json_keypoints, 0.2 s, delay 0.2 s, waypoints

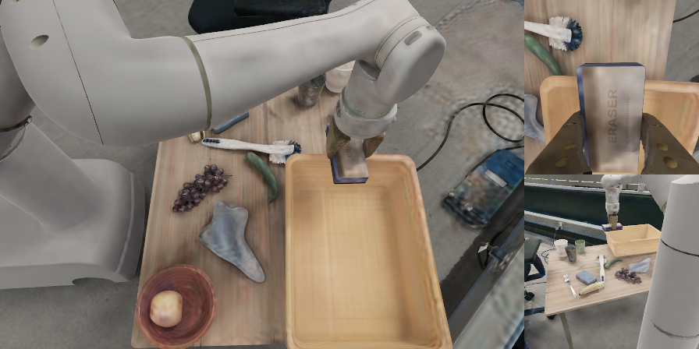R 729 -82 197, 0 0 -100, 100 -2 0, 74. Camera 543 -423 774, 2 46 -89, 100 -6 -1
{"arm": {"points": [729.5, -82.6, 317.0, 682.1, -81.2, 197.1, 776.4, -83.6, 196.9]}}

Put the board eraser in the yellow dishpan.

{"arm": {"points": [703.8, -171.1, 257.0, 676.7, -169.6, 137.0, 730.7, -172.4, 137.0]}}
